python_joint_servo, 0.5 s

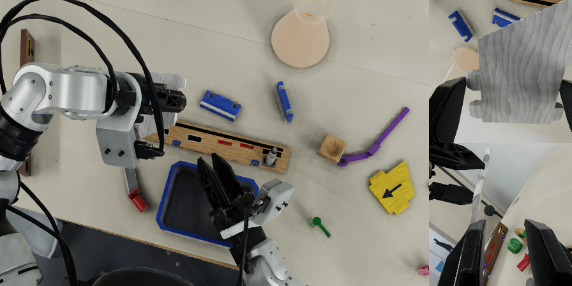R joints -21 -47 54 -35 77 -20 -13, 266 -1 164, 77 63 11, 48 -46 -74, 27. L joints -88 58 -46 14 6 -54 -75, 330 85 200, 35 -33 -88, 1 94 -34, 65. Camera 102 -44 918, 25 6 -97, 22 -98 0
right.servo_j([-0.369, -0.825, 0.947, -0.614, 1.350, -0.354, -0.219])
right.gripper.move(0.027)
left.servo_j([-1.529, 1.015, -0.810, 0.252, 0.099, -0.951, -1.313])
left.gripper.move(0.065)

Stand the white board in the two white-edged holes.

right.servo_j([-0.376, -0.785, 0.951, -0.587, 1.359, -0.369, -0.212])
left.servo_j([-1.304, 0.975, -0.652, -0.116, 0.469, -0.856, -1.066])
left.gripper.move(0.024)
